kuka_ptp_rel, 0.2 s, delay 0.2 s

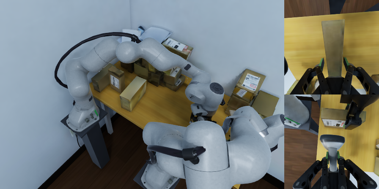R joints 25 -42 -77 -152 -31 119 -119, 250 -522 150, -3 36 -93, 99 12 2, 32. L joints -32 55 -46 -81 42 118 96, 303 -350 91, 0 1 -100, 1 100 1, 74. Camera -408 -445 1113, 52 39 -76, 60 -80 0

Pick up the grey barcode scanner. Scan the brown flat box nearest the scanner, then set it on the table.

R: PTP_REL {A1 0.00, A2 0.00, A3 0.00, A4 0.00, A5 0.10, A6 0.00, A7 -0.03}
R: GRIP(0.2)
L: PTP_REL {A1 0.66, A2 -1.41, A3 -1.17, A4 0.03, A5 -0.61, A6 -1.73, A7 0.20}
L: GRIP(74.3)
